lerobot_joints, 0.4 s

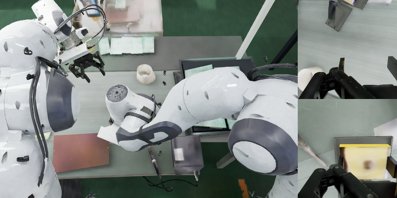R joints 26 26 26 -122 -20 144 85, 348 145 44, -1 0 -100, 36 93 0, 70. L joints -12 23 20 -102 -29 98 6, 550 277 187, -31 -40 -86, -25 91 -33, 72. Camera 9 53 951, 49 0 -87, -1 -100 0
{"right_j1.pos": 25.8, "right_j2.pos": 26.5, "right_j3.pos": 26.0, "right_j4.pos": -122.1, "right_j5.pos": -19.7, "right_j6.pos": 144.0, "right_j7.pos": 84.9, "right_grip.pos": 79, "left_j1.pos": -11.6, "left_j2.pos": 22.7, "left_j3.pos": 20.5, "left_j4.pos": -101.9, "left_j5.pos": -28.5, "left_j6.pos": 98.4, "left_j7.pos": 5.8, "left_grip.pos": 82}

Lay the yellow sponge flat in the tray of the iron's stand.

{"right_j1.pos": 27.8, "right_j2.pos": 30.2, "right_j3.pos": 23.6, "right_j4.pos": -121.1, "right_j5.pos": -22.1, "right_j6.pos": 146.7, "right_j7.pos": 86.5, "right_grip.pos": 34, "left_j1.pos": -11.6, "left_j2.pos": 22.7, "left_j3.pos": 20.5, "left_j4.pos": -101.9, "left_j5.pos": -28.5, "left_j6.pos": 98.4, "left_j7.pos": 5.8, "left_grip.pos": 82}
